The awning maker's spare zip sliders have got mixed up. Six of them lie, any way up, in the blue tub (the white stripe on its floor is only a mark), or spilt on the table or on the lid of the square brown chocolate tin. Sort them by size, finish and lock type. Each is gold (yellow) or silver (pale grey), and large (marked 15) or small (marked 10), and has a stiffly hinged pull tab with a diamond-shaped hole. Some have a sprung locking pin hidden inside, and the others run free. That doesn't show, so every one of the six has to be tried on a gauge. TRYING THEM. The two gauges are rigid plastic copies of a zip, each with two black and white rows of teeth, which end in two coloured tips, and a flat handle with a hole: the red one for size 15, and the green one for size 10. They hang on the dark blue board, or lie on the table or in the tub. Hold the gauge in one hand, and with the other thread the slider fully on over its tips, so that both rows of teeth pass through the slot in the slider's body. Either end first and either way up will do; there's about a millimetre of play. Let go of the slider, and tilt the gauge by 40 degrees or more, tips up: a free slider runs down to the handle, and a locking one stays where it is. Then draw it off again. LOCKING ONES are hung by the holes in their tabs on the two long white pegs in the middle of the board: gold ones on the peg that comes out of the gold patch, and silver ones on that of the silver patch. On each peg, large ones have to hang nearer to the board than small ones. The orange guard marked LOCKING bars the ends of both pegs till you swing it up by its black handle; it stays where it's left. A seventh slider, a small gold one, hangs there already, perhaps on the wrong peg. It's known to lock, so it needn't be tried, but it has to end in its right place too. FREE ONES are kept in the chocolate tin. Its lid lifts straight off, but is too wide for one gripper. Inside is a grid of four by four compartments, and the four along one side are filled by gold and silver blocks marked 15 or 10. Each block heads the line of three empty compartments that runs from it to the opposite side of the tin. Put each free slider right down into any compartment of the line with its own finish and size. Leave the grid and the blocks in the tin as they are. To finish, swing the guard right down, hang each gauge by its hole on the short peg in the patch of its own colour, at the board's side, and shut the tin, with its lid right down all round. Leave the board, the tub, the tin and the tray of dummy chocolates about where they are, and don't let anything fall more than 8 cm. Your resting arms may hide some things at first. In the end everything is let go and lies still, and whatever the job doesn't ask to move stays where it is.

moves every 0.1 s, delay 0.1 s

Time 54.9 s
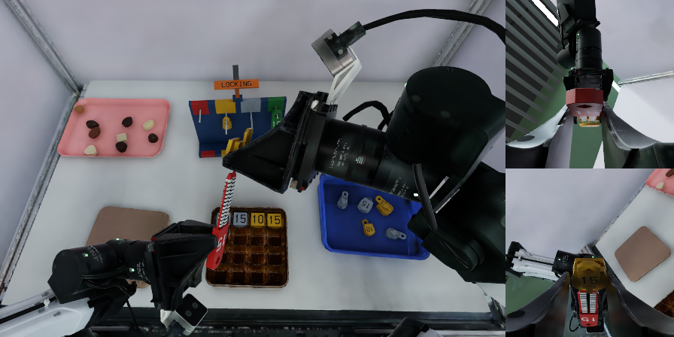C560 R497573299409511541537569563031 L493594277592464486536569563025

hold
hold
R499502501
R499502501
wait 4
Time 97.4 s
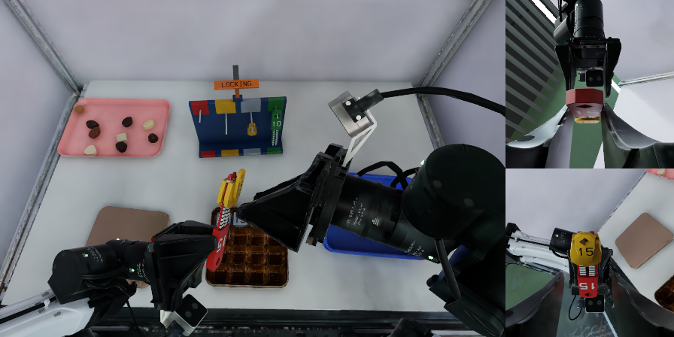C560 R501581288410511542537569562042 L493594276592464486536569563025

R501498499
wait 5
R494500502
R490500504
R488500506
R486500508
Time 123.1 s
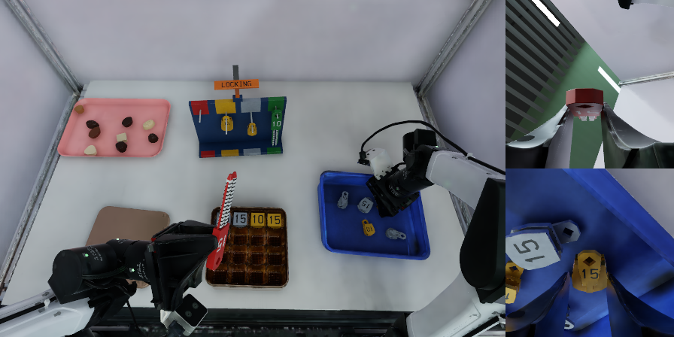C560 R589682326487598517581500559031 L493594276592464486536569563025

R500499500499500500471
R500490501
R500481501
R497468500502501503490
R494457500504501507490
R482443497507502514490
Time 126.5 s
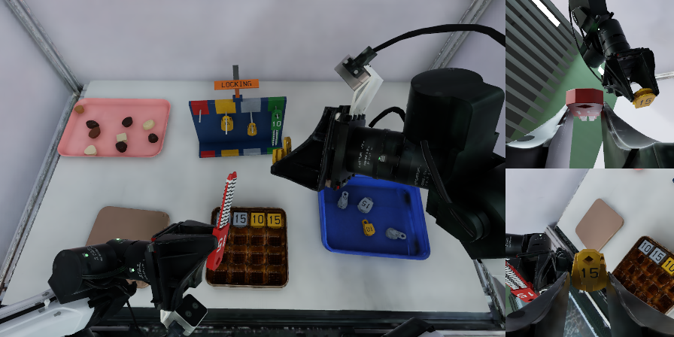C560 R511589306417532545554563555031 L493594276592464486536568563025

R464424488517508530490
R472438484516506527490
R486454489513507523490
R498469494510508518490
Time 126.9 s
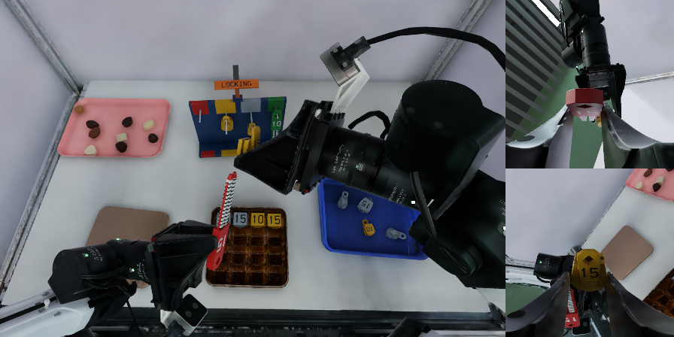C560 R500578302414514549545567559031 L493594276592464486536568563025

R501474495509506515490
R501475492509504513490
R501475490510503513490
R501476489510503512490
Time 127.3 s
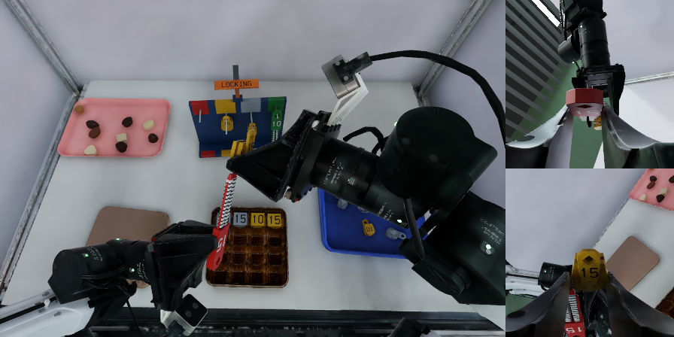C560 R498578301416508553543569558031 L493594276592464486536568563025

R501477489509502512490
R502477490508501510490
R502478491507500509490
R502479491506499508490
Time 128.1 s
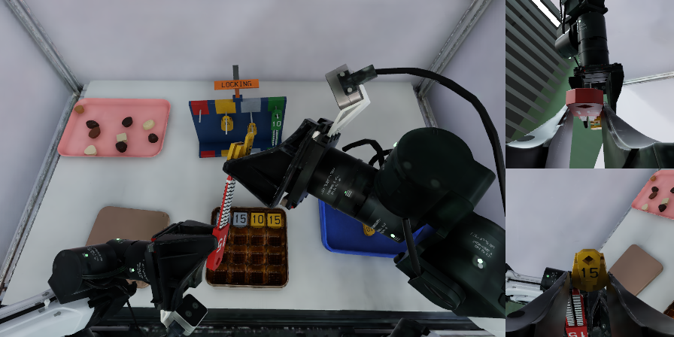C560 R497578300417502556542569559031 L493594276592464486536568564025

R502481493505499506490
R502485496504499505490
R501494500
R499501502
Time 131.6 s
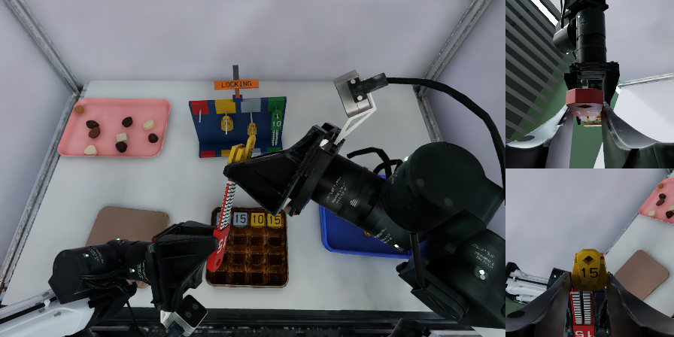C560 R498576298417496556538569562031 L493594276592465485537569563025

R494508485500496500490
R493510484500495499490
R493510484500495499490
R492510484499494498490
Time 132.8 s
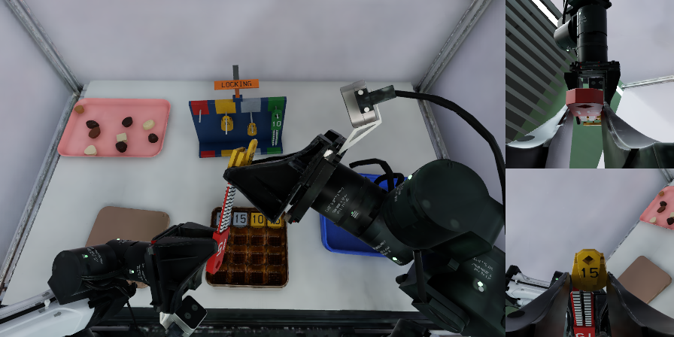C560 R498575296419492558537569562031 L493594275592465483537567564025

R493512490497494496490 L500501504
R493512491497494496490 L500501504
R493513491497495496490 L500502504
R494509494497495496490 L500502504
R496505497497494496490 L500502504
R497502500497494496490 L500502504
R498499503497494496490 L500502505
R499495505498495496490 L500501504
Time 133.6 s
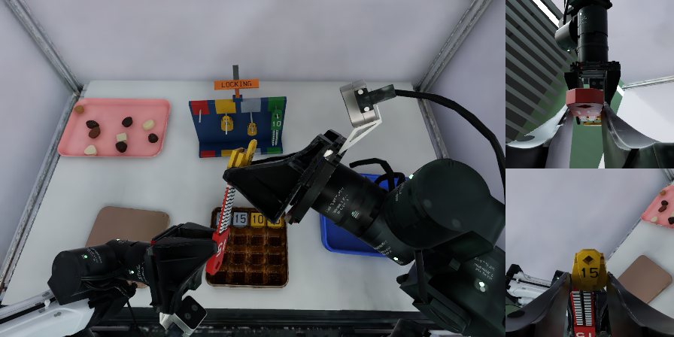C560 R498575296418493556537568563031 L493594275592464483538567564025

R500492508498496497490 L500502504
R502489509499498498490 L500502502
R504485511 L500502501
R507479514501502502490 L501502500
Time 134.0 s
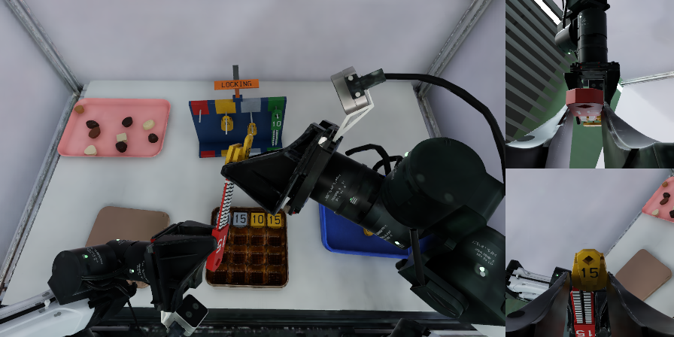C560 R497575298415497553537569563031 L493594276592463486537568564025

R509473517503505504490 L501502499
R509473515504505505490 L501502498
R509472513504506505490 L501502497
R510472512505506506490 L501502496
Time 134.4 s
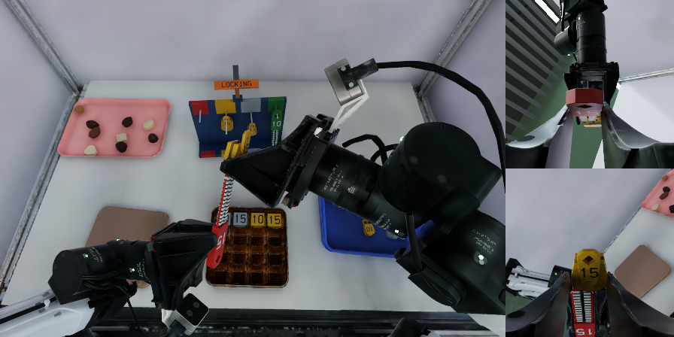C560 R496576299414500552537569562031 L493594277592463488536569563025

R510472511505506506490 L501502496
R510472511505506506490 L501502496
R510472511505506506490 L501502496
R509474510505506506490 L500501496
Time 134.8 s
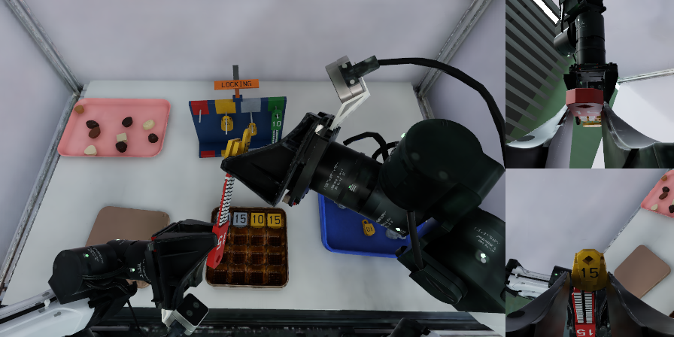C560 R497574300415499552537569562031 L493594277592464487536569563025

R506483508503504504490 L500500496
R503493506502503502490 L499500497
R501497505 L499499498
R500498503 L499499498
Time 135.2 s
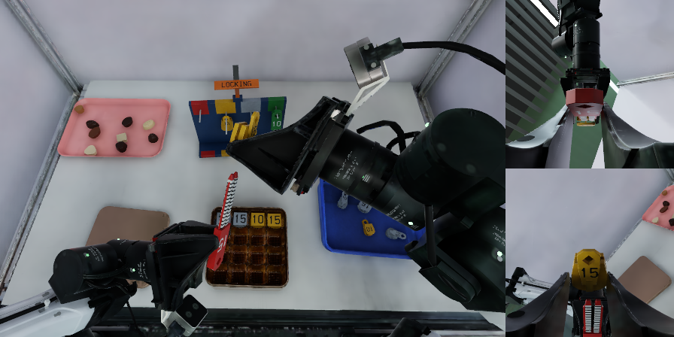C560 R499569301416495554536569563031 L493594277592465486536569562025

R500499502
hold
hold
hold
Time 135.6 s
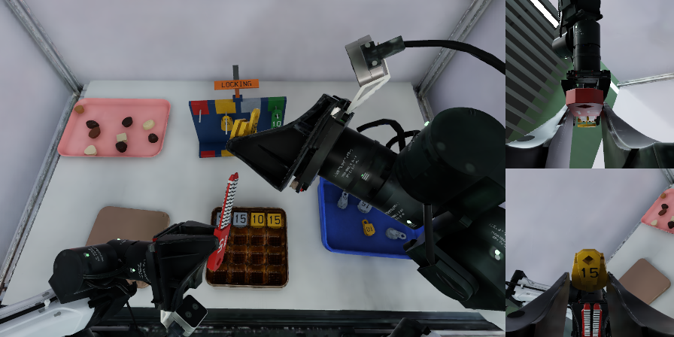C560 R499569302417494555537568563031 L493594276592465485536569562025

hold
hold
hold
hold
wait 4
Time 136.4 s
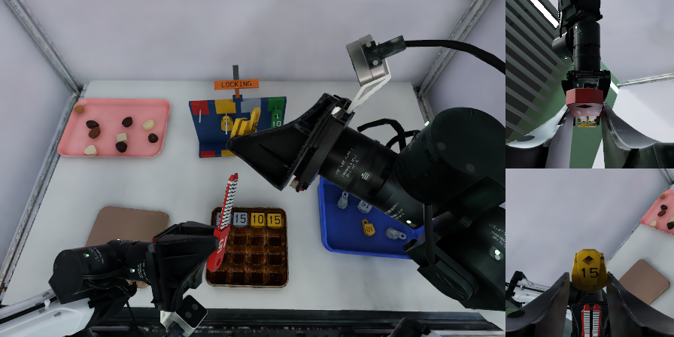C560 R499568302417494556537568563031 L493595276592465485536569562025

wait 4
R500504497
R499507495499499501490
R499510494
R498512492
R498512490
R498511490
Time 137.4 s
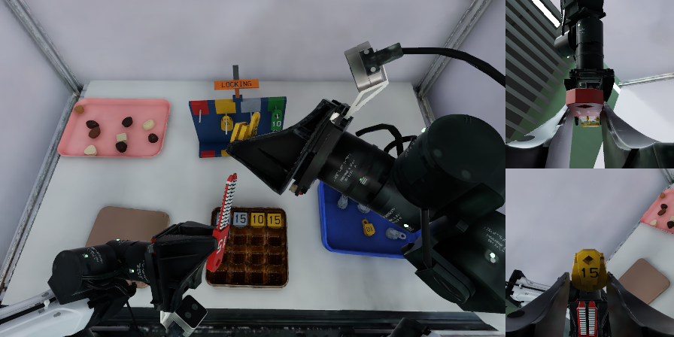C560 R499570301417494555537569563031 L493594276592464485537569563025

R498511491
R498510493499499500490
R499508495
R499506497
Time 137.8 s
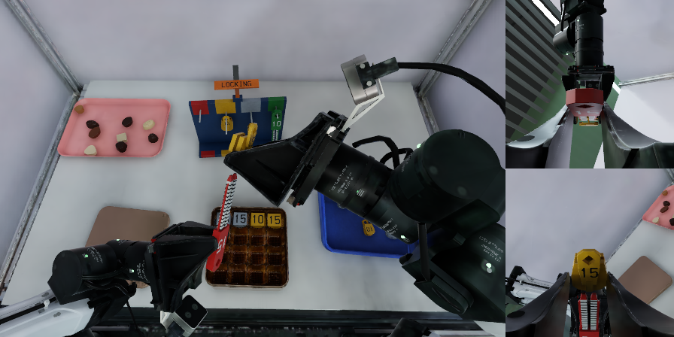C560 R498572299417493555536569563031 L493594276592464485537569563025

R499506497
R499506497
R499506497
R500506498
R500504498
hold
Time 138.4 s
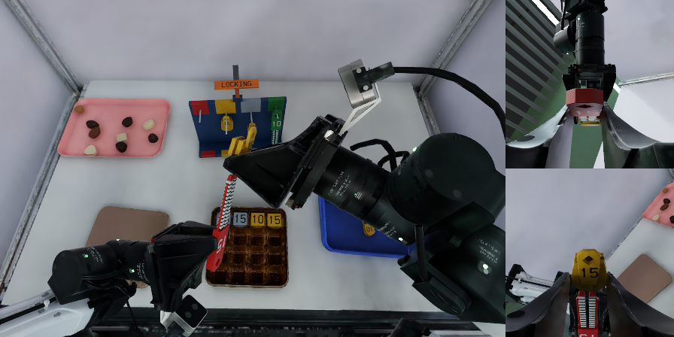C560 R498573299416494554536569563031 L493594276592464486536569563025

hold
hold
hold
hold
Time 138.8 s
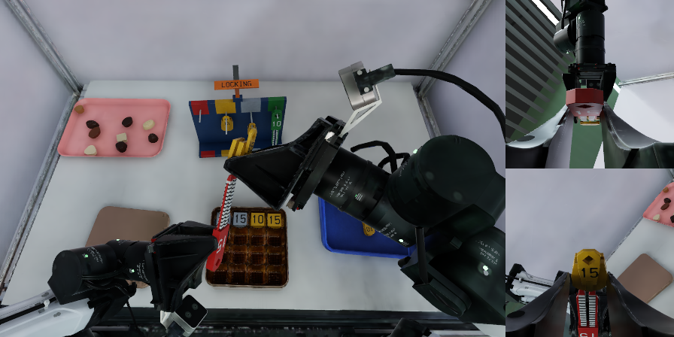C560 R498573298416494554536569563031 L493594276592464486536569563025

hold
R499500498
R498500496500499500490
R498500497
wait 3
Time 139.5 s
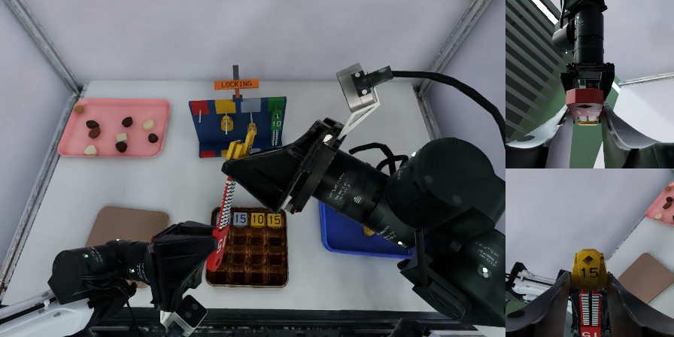C560 R497573297416494554535569563031 L493594276592464486536569563025

R500502499
R500503499
R500503497499499499490
R500502496
R500501496
R500503495
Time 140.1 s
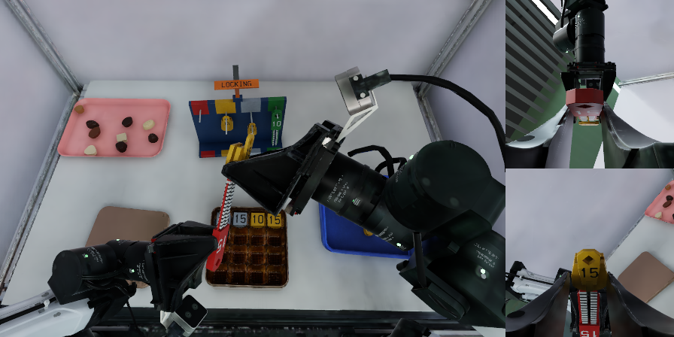C560 R497574297416494553535569563031 L493594276592464486536569563025

R499505495
R499507496499499499490
R498508496
R498507495
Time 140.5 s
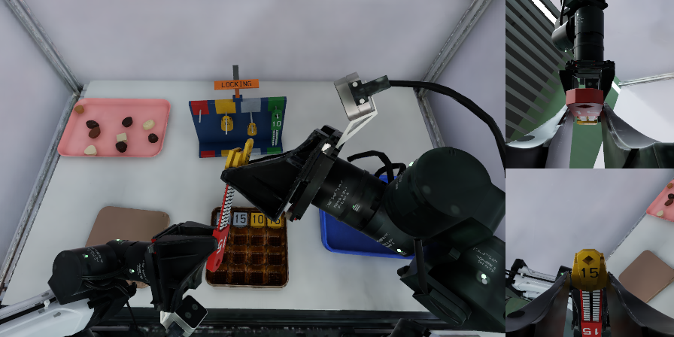C560 R497575296415494553535569563031 L493594276592464485537569563025

R498507494500499498490
R498506493
R498506495
R498508495500501498490
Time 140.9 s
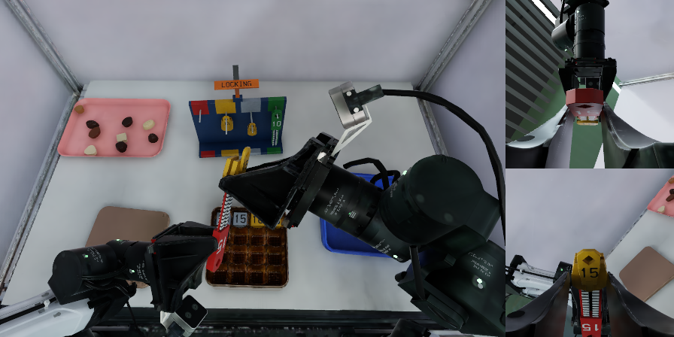C560 R496577294415495552534570563031 L493594276592464485537568563025

R499505496
R500502499
hold
hold
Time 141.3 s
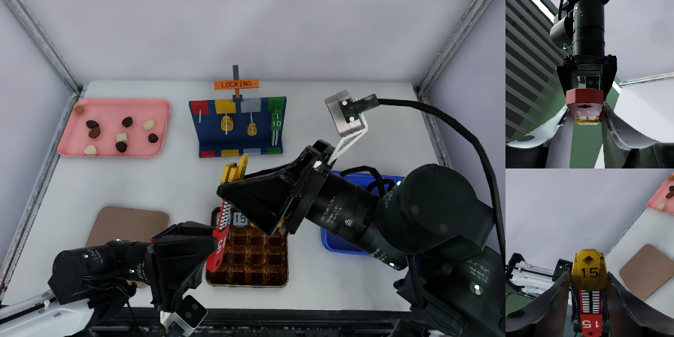C560 R496578293415496552535570562031 L493594276592464485536568563025

hold
R500504498501501499507
R499506495
R498509493
R498509493
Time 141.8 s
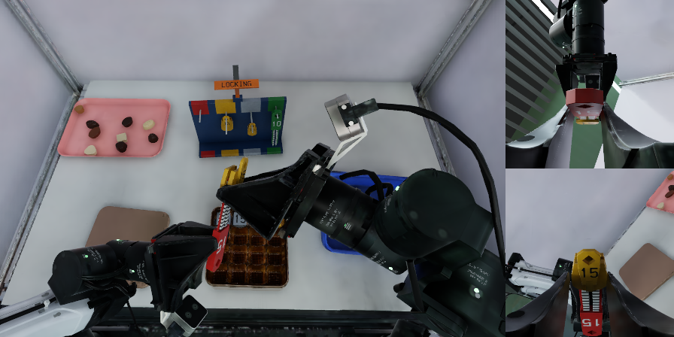C560 R495579292415496553536570562031 L493594276592464485536568563025

R498507494
R498506495
R499504497
R499504497503501500500
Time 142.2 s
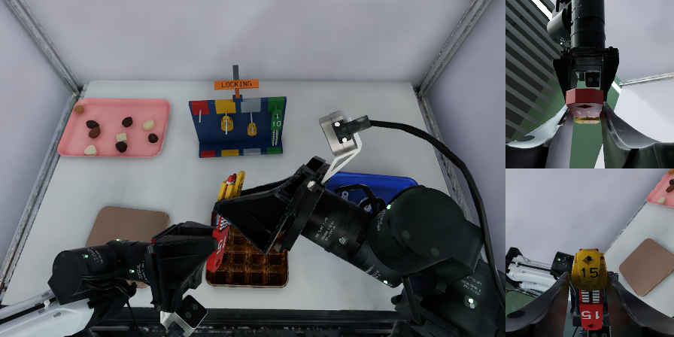C560 R495582289415497553536570562031 L493594276592464485537568563025

R499504497503501500500
R499503497
R499502498
R499502499
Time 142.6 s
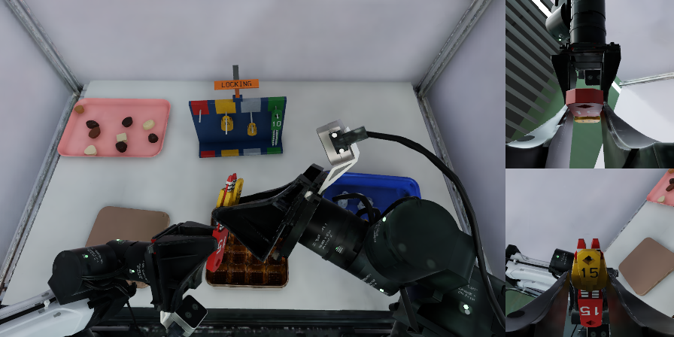C560 R494584288415497553536569562031 L493594276592464485536568563025

hold
hold
R500499500502500500515
R500499501502500500515
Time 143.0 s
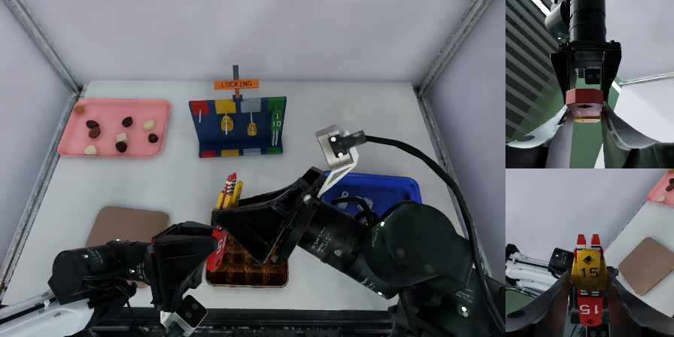C560 R494584287415496553536569562032 L493594276592464485536568563025

R500499500502500500512
hold
R500503500
R500503500
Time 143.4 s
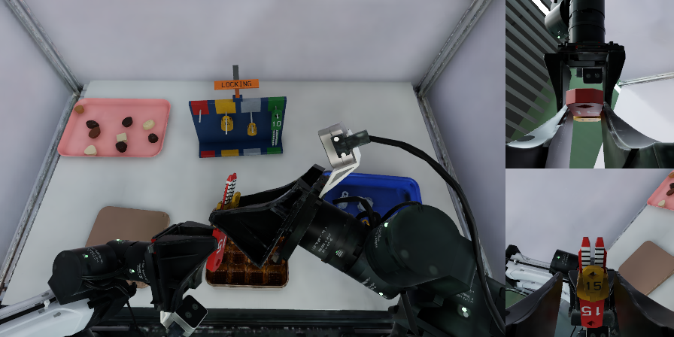C560 R494583287415495553536568564045 L493594276592464486536568563025

R500502500
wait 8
R499501500498498498500
R499502500497496496500
R498502500495493492500
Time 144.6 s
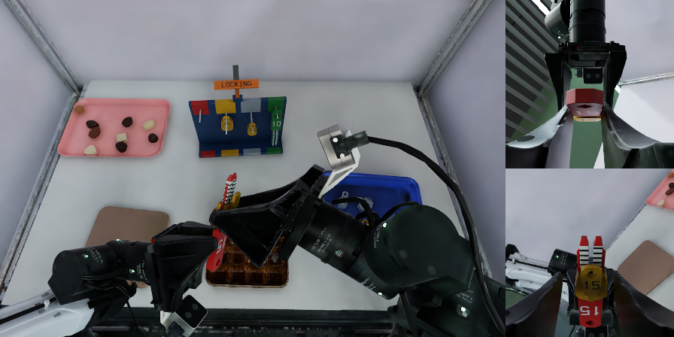C560 R494584287415495553536568564045 L493594276592464486536568563025

R497501499494489490500
R496499499492486487500
R496503497491482485500
R495507494489480482500
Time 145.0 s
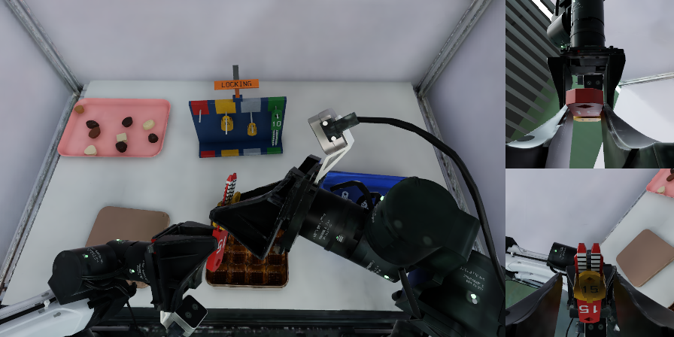C560 R494583288412504547537568563045 L493594276592464486536568563025

R495510492488478481500
R497511490490483485500
R500510490493487490500
R502509490495492494500
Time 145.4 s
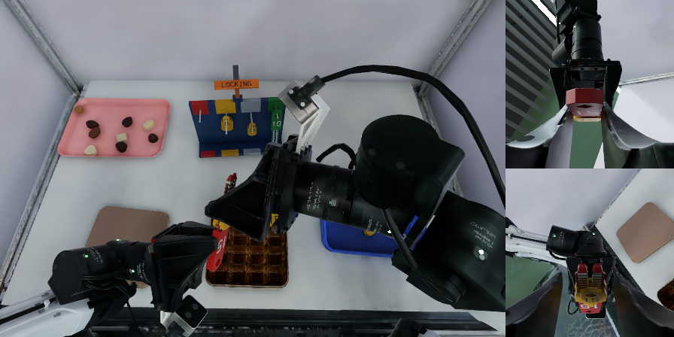C560 R492584289408520533537568563045 L493594276592464486536568563025

R502503493497495497500
R501498497499497499500
R501496499
R501495500
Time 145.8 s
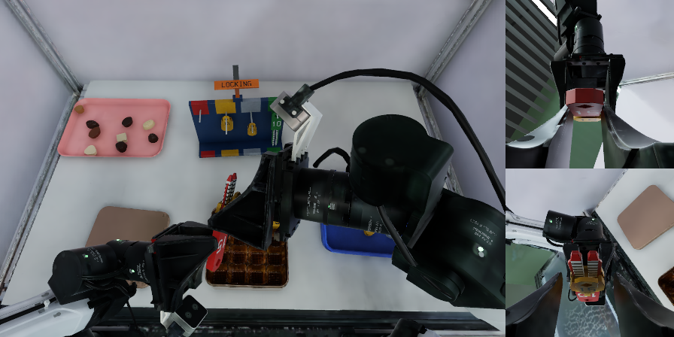C560 R493586286407525528537569563045 L493594276592464486536568563025

R500496501
hold
hold
hold
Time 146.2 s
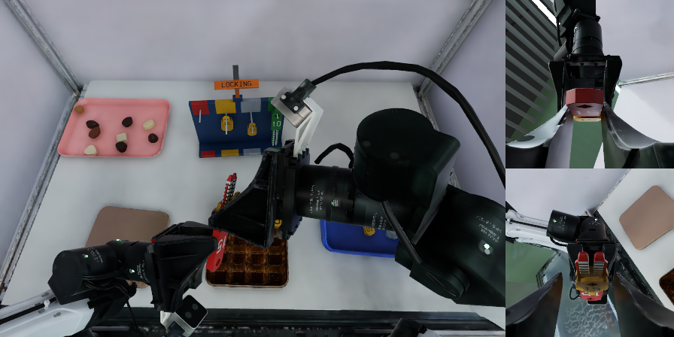C560 R493585286407525526536569563045 L493594276592464486536568563025

hold
hold
hold
R500500501500500500460
R500500501500500500460
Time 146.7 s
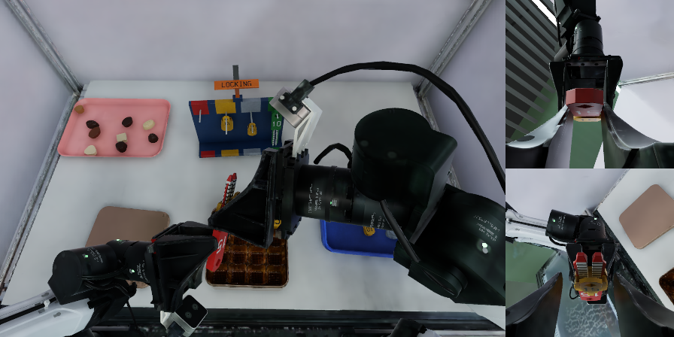C560 R493585287407525526536569563039 L493594276592464486536568563025

R500500500500500500467
R500500500500500500471
R500499500500500500471
R500499500500500500471
R502495504500501501507
R503490508501502501500
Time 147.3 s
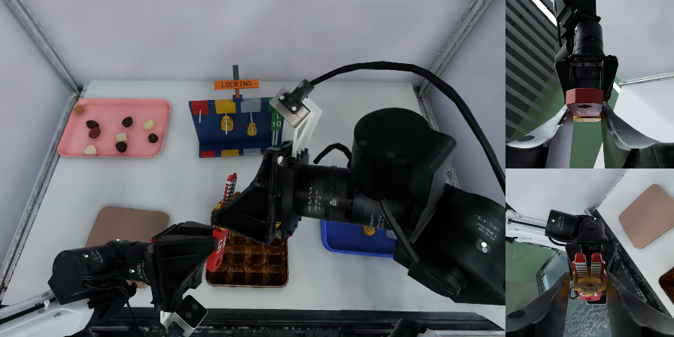C560 R493586287407525526536569563031 L493594276592464486536568563025

R505483514
R506479518
R507477519
R507478519
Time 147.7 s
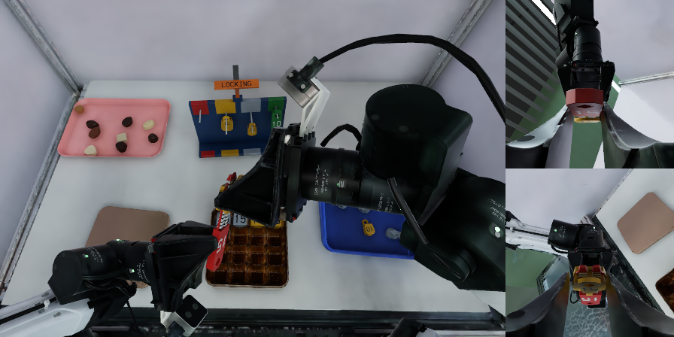C560 R494581291407524529537569562031 L493594276592464486536569563025

R508476519
R507477518
R506483514
R505488510499497499500
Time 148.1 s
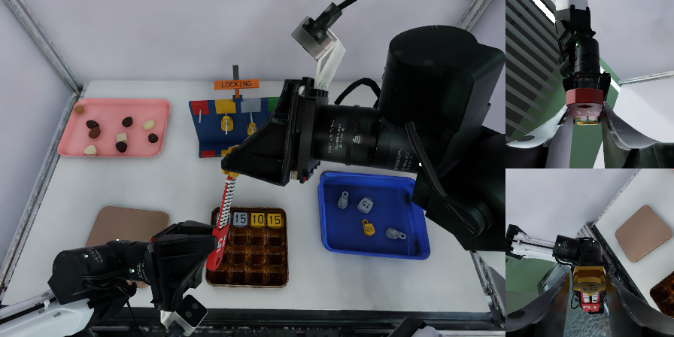C560 R496572299408522531537568563031 L493594276592464486536569563025

R504494504498497498500
R503496501498497499500
R502497500498497499500
R502498501
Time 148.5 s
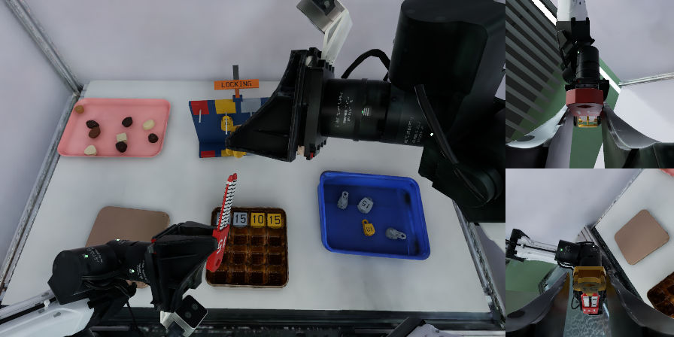C560 R498568302407523530537568563031 L493594276592464485536568563025

R502497504500498499490
R502498505501497498490
R505506506505495497490
R507515507508492495490
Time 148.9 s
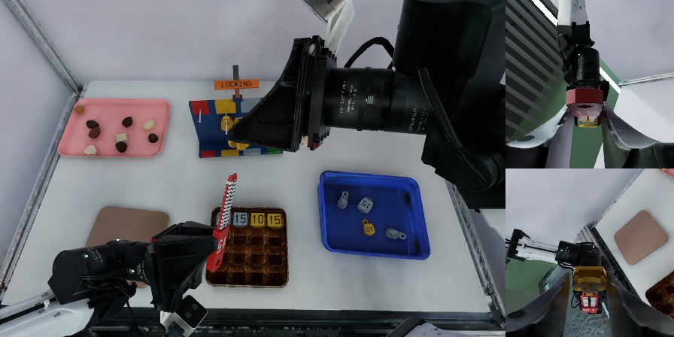C560 R498567304407523529537567564031 L493594276592464485536568563025

R509531506510490494490
R508544504511489493490
R506552503510489493490
R506547498513489495490
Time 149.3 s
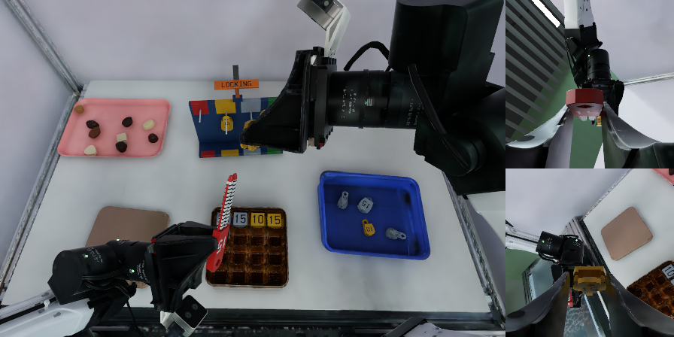C560 R501576308407528524536561570031 L493594276592464485536568563025

R508537494517489498490
R508534492519489500490
R506520493516491501490
R504522495515491501490
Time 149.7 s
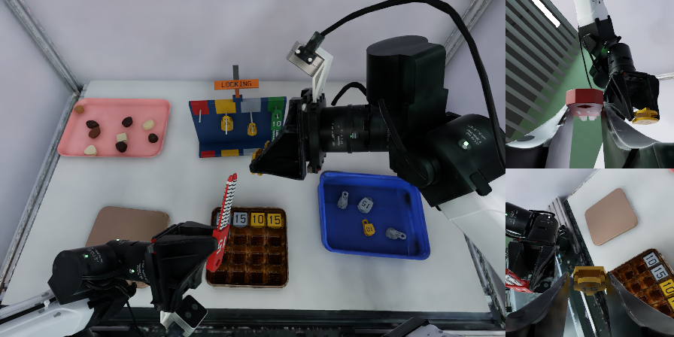C560 R504592308407532519534553578031 L493594276592464485536568563025

R504527496515491500490
R506539494514490499490
R505530494511492499490
R504528494512492500490
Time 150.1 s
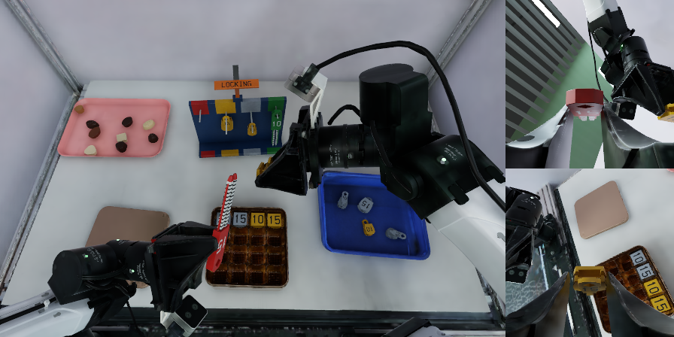C560 R505602308407532516530545584031 L493594276592464485536568563025

R504528494513492500490
R505539492513491500490
R504530493510493500490
R504530494511493500490
